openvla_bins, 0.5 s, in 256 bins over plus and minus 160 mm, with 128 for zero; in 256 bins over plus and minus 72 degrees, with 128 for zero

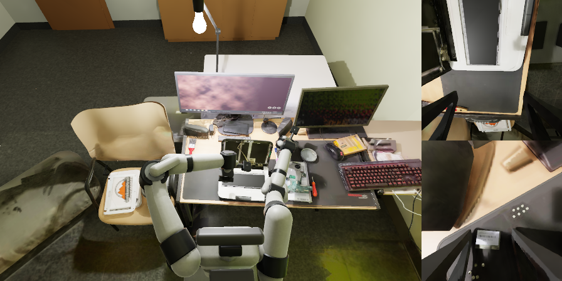R 471 16 1372, 35 -6 93, 86 41 -30, 52. L 73 156 1093, 2 50 87, -7 87 -50, 84. Camera 1156, -1 -57 -82

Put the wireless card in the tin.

125 127 129 128 126 128 149 128 128 128 128 128 128 237
